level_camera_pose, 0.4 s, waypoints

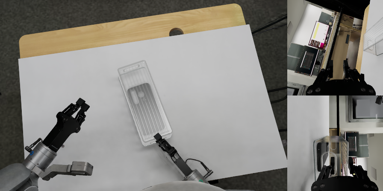R 46 1064 167, -64 0 77, 0 -100 1, 29. L -164 917 233, 58 0 81, 27 94 -20, 21. Camera 1124, 0 96 28, 100 0 0
R511766292436500577500400501029 L459729308558500581527594480021

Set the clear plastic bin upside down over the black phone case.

R513766290437501577500400501043 L459729308558500581527594480022
